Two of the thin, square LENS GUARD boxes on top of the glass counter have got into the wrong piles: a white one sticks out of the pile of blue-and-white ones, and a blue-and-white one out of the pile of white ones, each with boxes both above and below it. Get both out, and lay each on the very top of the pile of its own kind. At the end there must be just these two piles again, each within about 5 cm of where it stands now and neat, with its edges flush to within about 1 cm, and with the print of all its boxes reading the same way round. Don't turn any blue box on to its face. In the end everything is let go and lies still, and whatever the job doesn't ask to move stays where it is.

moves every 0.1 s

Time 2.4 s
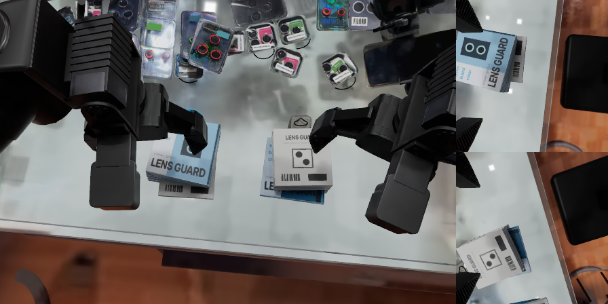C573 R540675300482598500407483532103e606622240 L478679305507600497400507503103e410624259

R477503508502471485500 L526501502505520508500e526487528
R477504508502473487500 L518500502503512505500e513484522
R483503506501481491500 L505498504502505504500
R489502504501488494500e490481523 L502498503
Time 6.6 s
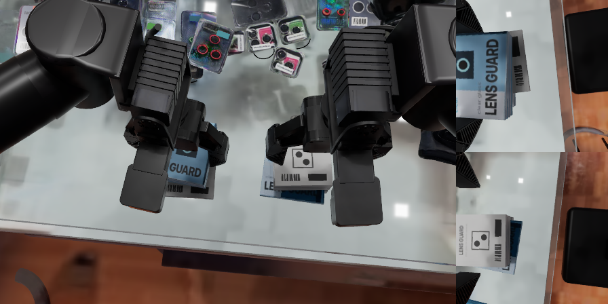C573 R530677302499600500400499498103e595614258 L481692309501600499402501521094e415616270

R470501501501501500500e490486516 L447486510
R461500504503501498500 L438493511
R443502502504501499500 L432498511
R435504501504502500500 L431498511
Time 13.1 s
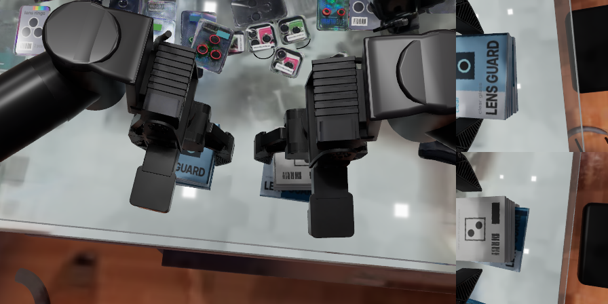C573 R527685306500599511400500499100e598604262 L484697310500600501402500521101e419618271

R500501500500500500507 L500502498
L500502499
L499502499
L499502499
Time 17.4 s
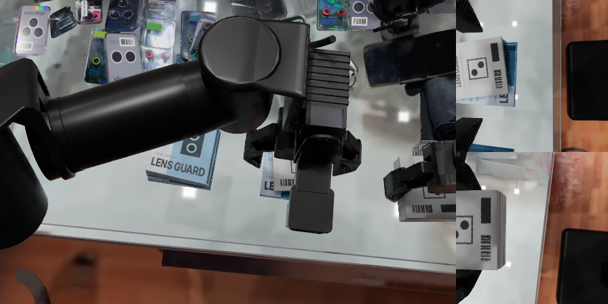C573 R571687292500600500400500498084e621597241 L526687302500600500401500511104e447615278

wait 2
L502506502
L505512504500501500500
L505518504
L504519504
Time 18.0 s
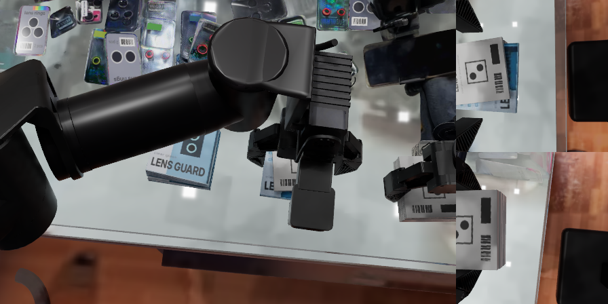C573 R571687292500600500400500498084e621597241 L527691304500600500401500512104e449615278

L502516501e506496502
L501513498e503496502
L497507502
L496504503
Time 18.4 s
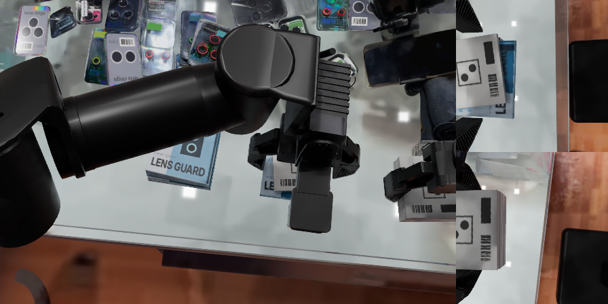C573 R571687292500600500400500498084e621597241 L527696304500600500401500512104e450615279

L496503502
L496502501
L498502500
hold
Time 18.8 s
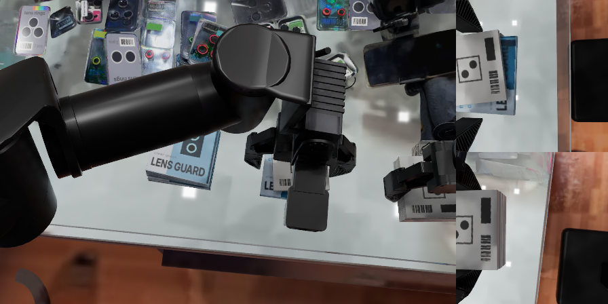C573 R571687292500600500400500498084e621597241 L526696304500600500401500512104e449615279

L500501500500500500493
L500500500500500500493
L500500499500500500485
L500499499500500500488
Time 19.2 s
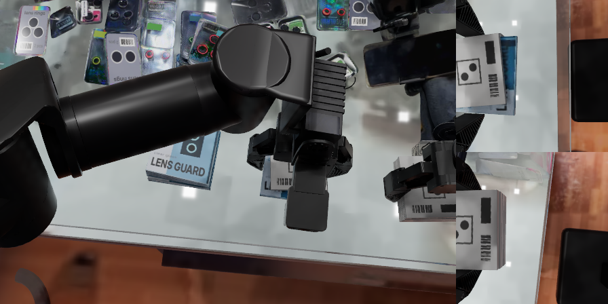C573 R571687292500600500400500498084e621597241 L526696304500600500401500512095e449615279

L500500500500500500492
L499500500500500500495
L499500500500500500495
L499500500500500500495
L500500500500500500505
hold
L500493500500500500508
L500487500
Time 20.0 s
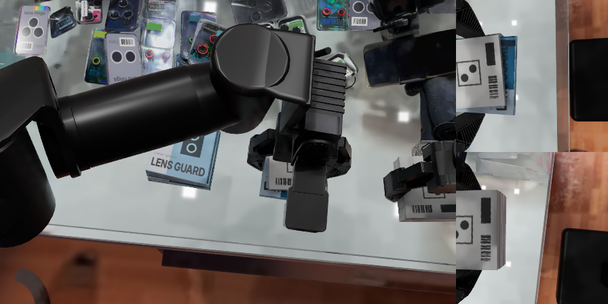C573 R571687292500600500400500498084e621597241 L526695304500600500401500512094e448614279

L488475504500501500500
L476465509501503500500
L455473518501504500500
L441486522501504500500
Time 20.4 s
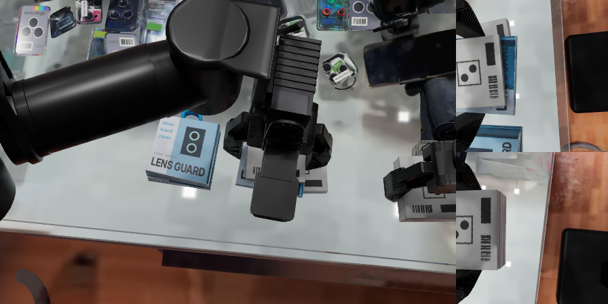C573 R571687292500600500400500498084e621597241 L514685306500600499402500518094e438610280

L437495523501502500500
L445497519501502500500
L463498513500502500500
L477498509
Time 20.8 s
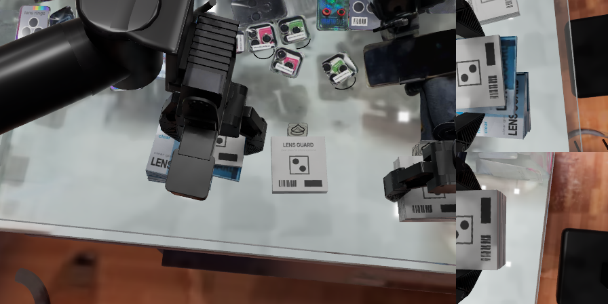C573 R571687292500600500400500498084e621597241 L495685311499600499402500521094e425607279

L491497505
L496498503
L500498502
L501498502
L501498501
L501498501
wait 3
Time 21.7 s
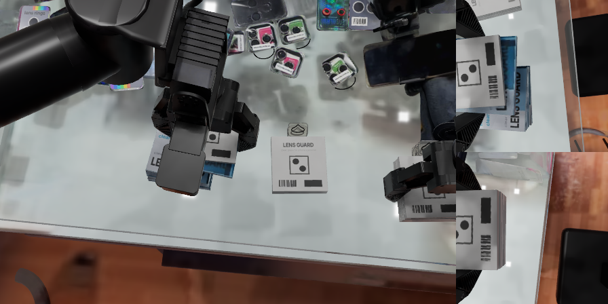C573 R571687292500600500400500498084e621597241 L493684312500600500402500521094e423607279

hold
L494500500
L487501499
L477509499501501500500
L472518498
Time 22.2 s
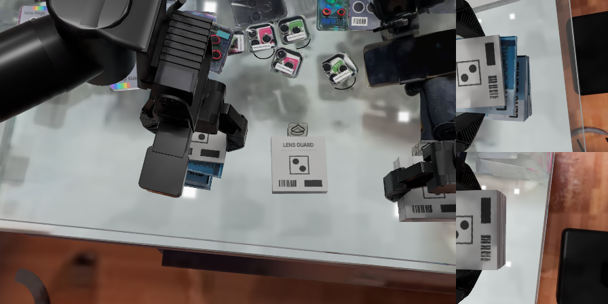C573 R571687292500600500400500498084e621597241 L488686312501600501402500522094e419606277

L480520496
L491517497
L498510497499500500514
L499506498499500500510
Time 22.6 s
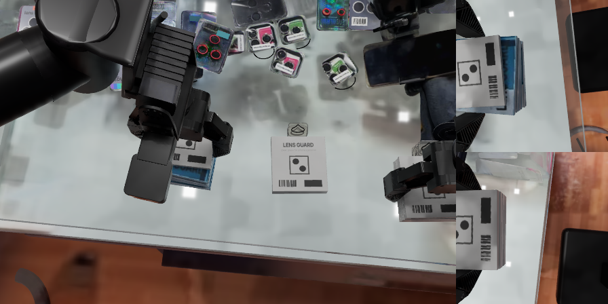C573 R571687292500600500400500498084e621597241 L484690312501600501402500522097e417608275

L500503498499500501509
L499503498
L500502498
L499502499
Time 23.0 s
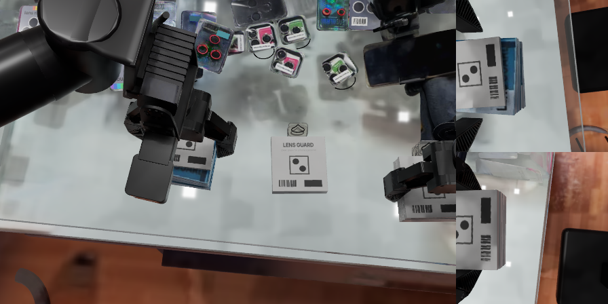C573 R571687292500600500400500498084e621597241 L484691311500600500402500522104e417608276

L499502499
hold
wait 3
L501498502500497500500
L502496504500494500500
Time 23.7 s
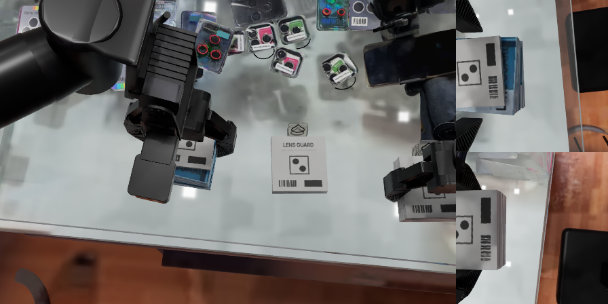C573 R571687292500600500400500498084e621597241 L484691312499600500402499519104e417608276

L503494504500493499495
L503494503500494499495
L501496502500497500489
L501498501500499500491
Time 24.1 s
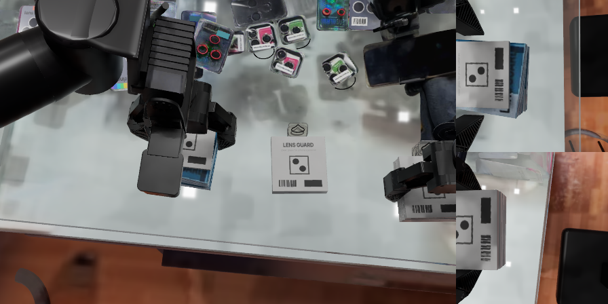C573 R571687292500600500400500498084e621597241 L485689313500600500401500512097e417608275

L501498500500500499488
L501498500500500499492
L501498500500500499486
L501498500500500500489
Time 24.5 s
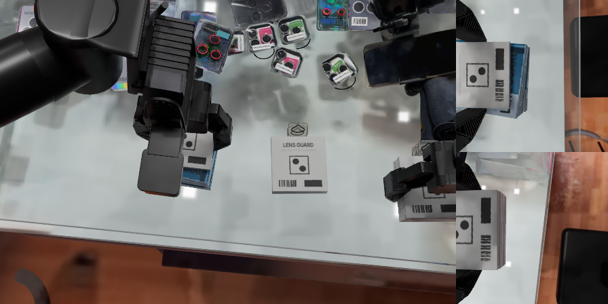C573 R571687292500600500400500498084e621597241 L485689313500600500401500512084e417608275

L500498500500500500492
L500499500500500500495
L500499500500500500495
L500499501500500500495
L501493500500500500508
L501486500
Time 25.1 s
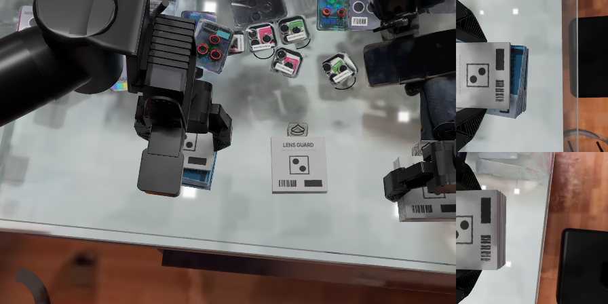C573 R571687292500600500400500498084e621597241 L485687312500600499401500512083e418608276

L520484498501498500500
L537485496501496500500
L559491488500496499500
L567495487500495499500
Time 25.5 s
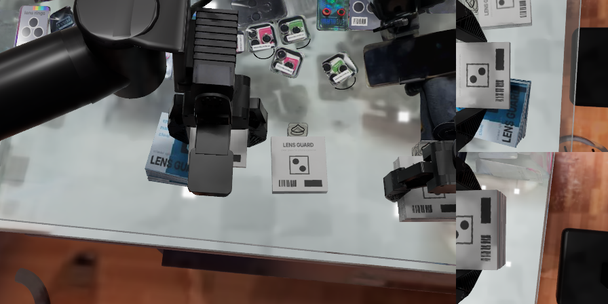C573 R571687292500600500400500498084e621597241 L501682311500600500400500504084e426609278

L563503487500496499500
L553509488500496500500
L530515491499497500500
L514517493499499500500
